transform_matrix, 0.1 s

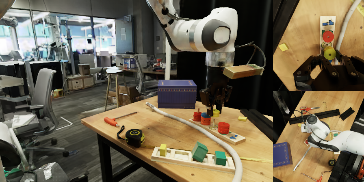R 672 6 76, 2 3 -100, -97 23 -1, 36. Camera 67 -297 316, 61 76 -24, 77 -63 -4
matrix: -0.231 -0.973 0.017 0.672 -0.972 0.232 0.028 0.006 -0.031 -0.010 -0.999 0.076; gripper: 0.036

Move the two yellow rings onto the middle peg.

matrix: -0.248 -0.969 -0.002 0.671 -0.969 0.248 0.006 0.003 -0.005 0.004 -1.000 0.080; gripper: 0.000
